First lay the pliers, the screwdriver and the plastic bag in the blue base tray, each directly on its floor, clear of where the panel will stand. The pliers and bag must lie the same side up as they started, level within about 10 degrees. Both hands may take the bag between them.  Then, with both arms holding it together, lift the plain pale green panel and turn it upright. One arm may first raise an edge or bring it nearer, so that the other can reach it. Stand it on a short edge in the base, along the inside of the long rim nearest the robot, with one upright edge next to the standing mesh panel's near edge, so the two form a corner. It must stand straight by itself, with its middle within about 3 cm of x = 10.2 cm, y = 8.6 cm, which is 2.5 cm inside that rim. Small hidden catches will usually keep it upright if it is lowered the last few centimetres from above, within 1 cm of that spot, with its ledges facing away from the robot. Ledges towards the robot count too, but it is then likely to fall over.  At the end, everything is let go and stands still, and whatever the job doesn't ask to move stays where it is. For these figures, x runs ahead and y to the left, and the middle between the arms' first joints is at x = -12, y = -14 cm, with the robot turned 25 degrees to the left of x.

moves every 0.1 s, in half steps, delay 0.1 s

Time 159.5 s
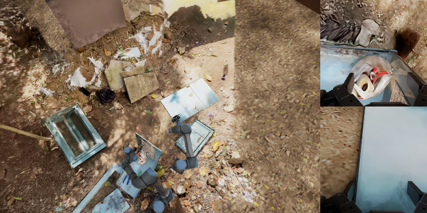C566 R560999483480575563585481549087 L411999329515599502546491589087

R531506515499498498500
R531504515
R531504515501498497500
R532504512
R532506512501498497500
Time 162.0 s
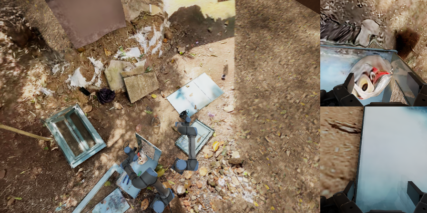C566 R592999502480573565579473555087 L411999329515599502546491589087

R531504515
R530504513501496497500
R531506515
R529506516502496499500
R529506516
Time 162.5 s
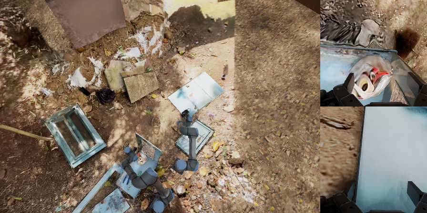C566 R598999506479573565577471557087 L411999329515599502546491589087

R530506513501496497500
R532506512
R532506512501496497500
R532506512
R530506513502496499500
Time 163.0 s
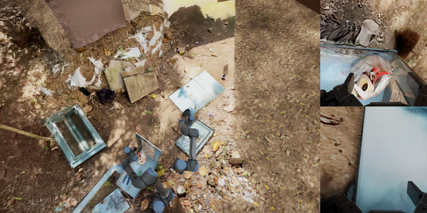C566 R605999510479573565575470559087 L411999329515599502546491589087

R530506513
R530506513501496497500
R529506512
R522506506
R513506502
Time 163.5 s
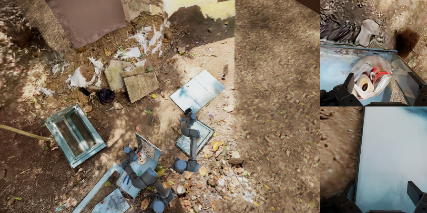C566 R611999513478573565573468560087 L411999329515599502546491589087

R497504490
R486500483
R478498476
R474494478
R478490480
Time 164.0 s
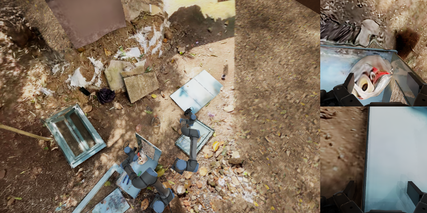C566 R609999510478573565573469560087 L411999329515599502546491589087

R484486479501504493500
R489486476501508486500
R492484473500510479500
R495486478500508484500
R499486478501510477500
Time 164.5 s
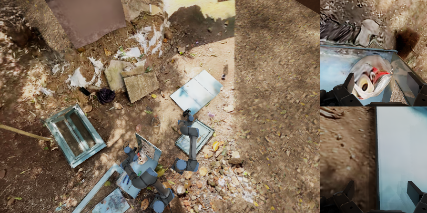C566 R606999505487574566573462557087 L411999329515599502546491589087

R503486476503514469500
R501490481502512474500
R505490484502514474500
R507490483503514471500
R505490484502514474500
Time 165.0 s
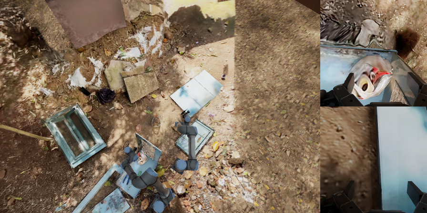C566 R607999500512573567568445548087 L411999329515599502546491589087

R508492486503512476500
R511494487501512477500
R509494484502512474500
R509498484501512477500
R510498485502512478500
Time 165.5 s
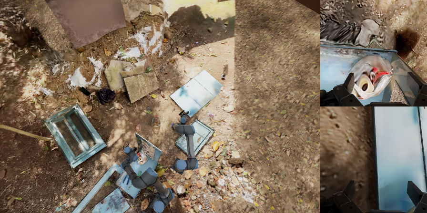C566 R609999497532568566561432541087 L411999329515599502546491589087

R509502484501510477500
R508504485499508482500
R507504487500508484486
R508504486500508484486
R508504489500508484487
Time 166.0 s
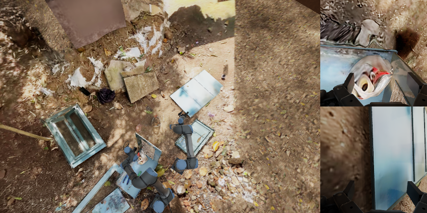C566 R611999495545562564554424536080 L411999329515599502546491589087

R508504489499506485500
R507504492500506488500
R504504491500506488500
R503504494501506490486
R503504494500504491486
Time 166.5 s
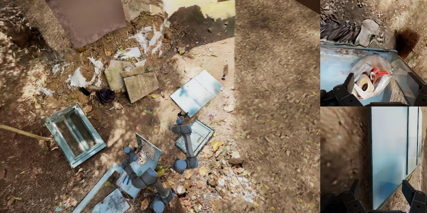C566 R612999493556556561546418533073 L411999329515599502546491589087

R505506493500504491487
R504506491500504491500
R505506493500504491500
R505504493500504491500
R503504494500504491500
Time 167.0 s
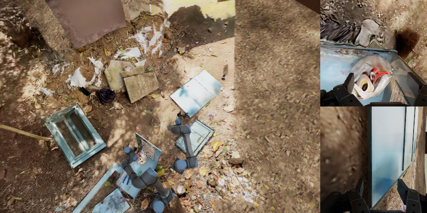C566 R613999492561552559542415531060 L411999329515599502546491589087

R503504494500504491500
R505506493500504491500
R503506494499502494500
R503506494499504494500
R503504494501504493500
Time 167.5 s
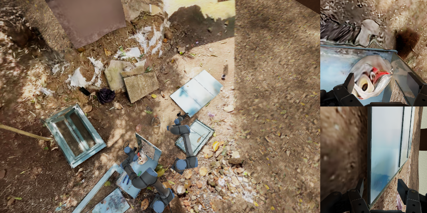C566 R614999491566548558538412530060 L411999329515599502546491589087

R504504495501504493500
R503506496
R501506497
R500508496
R501506497
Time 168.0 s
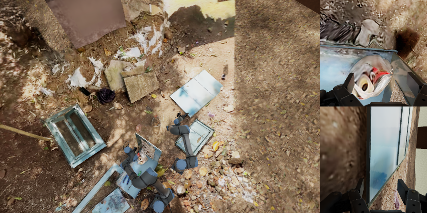C566 R614999491568546557536411529060 L411999329515599502546491589087

R501506497
R501506497
R501506497
R501506497
R501504497
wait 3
R511508499
R521514497
R527518499
R523514504
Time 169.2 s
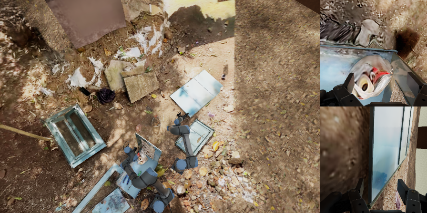C566 R616999490568546557535411529060 L411999329515599502546491589087

R515512508
R515510510
R513508511
R513506511
R513506511
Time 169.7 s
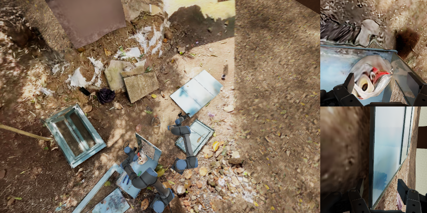C566 R620999492568546557535411529060 L411999329515599502546491589087

R515506510
R515504510
R512504509
R500500500
R500500500
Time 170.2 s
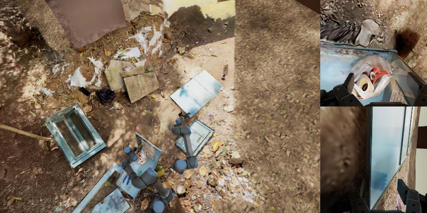C566 R623999495568546557535411529059 L411999329515599502546491589087

R497500490
R494500494
R490498494
R490498494
R494498497
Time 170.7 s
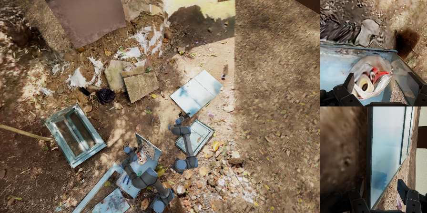C566 R621999492568546557535411529059 L411999329515599502546491589087

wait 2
R502496504
R503494505
R507494508
R510494510
R512494514
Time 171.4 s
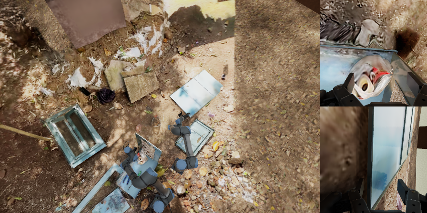C566 R622999493568546557535411530059 L411999329515599502546491589087

R513498511
R514502508
R513502507
R509498504504498495500
R504496503509498488500
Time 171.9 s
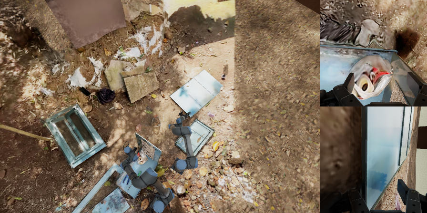C566 R624999496568546557535411529060 L411999329515599502546491589087

R502482499513500486500
R500472500511500487500
R500474500506500494500
R500474500505500493492
R499472498507502492492
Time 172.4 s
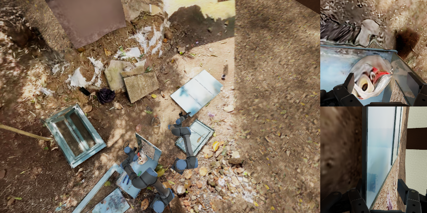C566 R625999495571537560528407524060 L411999329515599502546491589087

R498466501509500491492
R500472500508500493487
R499470498506500494488
R499472498506502494488
R500468500507500492483
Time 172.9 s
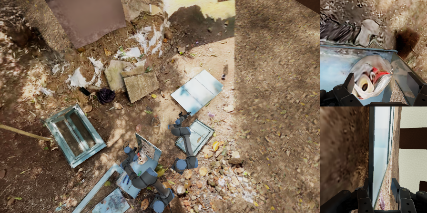C566 R624999495573529562522404519040 L411999329515599502546491589087

R502462504509500491483
R501466502507500492484
R500470500508500493475
R500468500509500491476
R503468501509500491477
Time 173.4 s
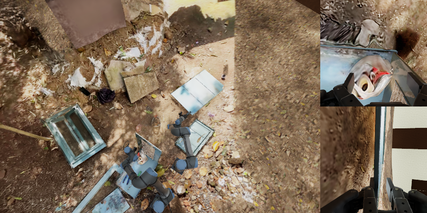C566 R625999495574522563517402514015 L411999329515599502546491589087

R503470501506502494492
R505470502504500498492
R506464503502500499492
R505464504
R502476504
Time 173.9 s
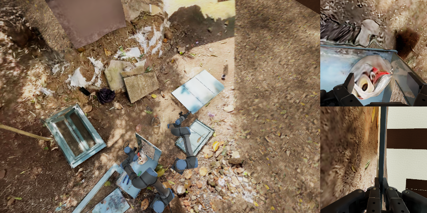C566 R625999495575517564513402512007 L411999329515599502546491589087

R501488502
R501492502
R501492502
R501492502
R501492502
R501492502
R501494502
R501496502
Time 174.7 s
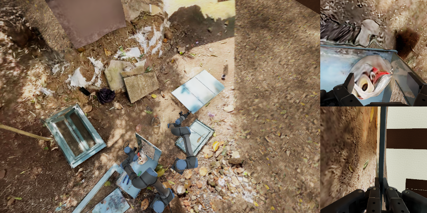C566 R625999495575517564513401511007 L411999329515599502546491589087

hold
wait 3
R502490492
R505484484499498498492
R508476477
R509478479496496497492
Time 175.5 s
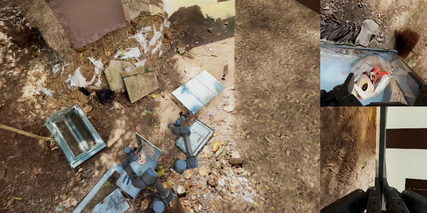C566 R626999493575517564512401511007 L411999329515599502546491589087

R508476477
R506478478
R506476478499498498492
R505484484
R505482484497496499492
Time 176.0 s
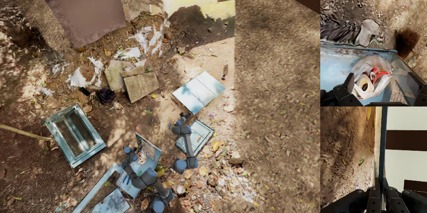C566 R628999489574517565511401513007 L411999329515599502546491589087

R504482482
R506476478497496499492
R508478477
R508478477497498499492
R506476478496498500492
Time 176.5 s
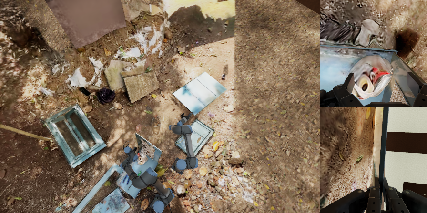C566 R630999484573518566510402515007 L411999329515599502546491589087

R506476478
R507480483497496499492
R506482481
R506480481497496499492
R505476477
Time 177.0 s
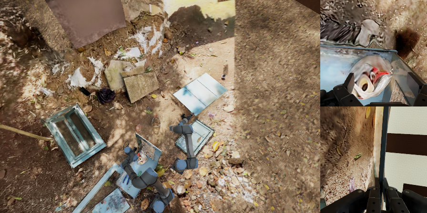C566 R631999479571519567509402518008 L411999329515599502546491589087

R506476478496498500492
R506476478497498499492
R506478478495496498492
R508478477
R506480481
